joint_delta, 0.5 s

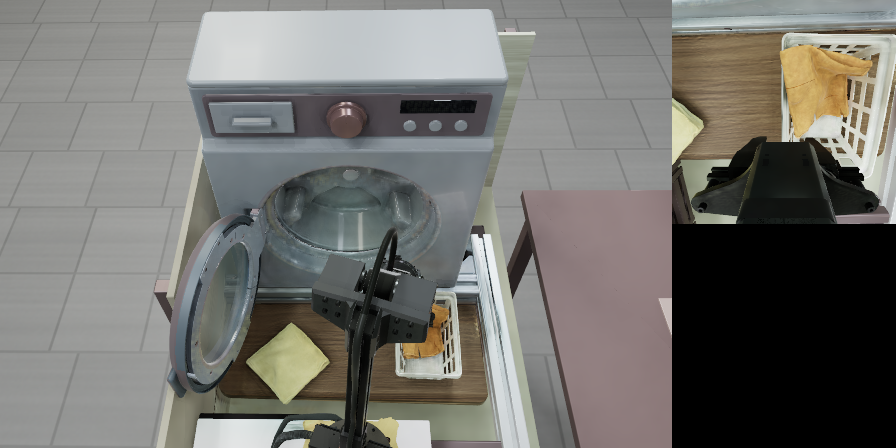R joints -16 8 48 2 33 -18, 217 -63 97, 2 -1 -100, 1 -100 1, 33. Camera -199 -7 927, 60 5 -80, 5 -100 -2

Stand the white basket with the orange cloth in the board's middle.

R495512492504501495499
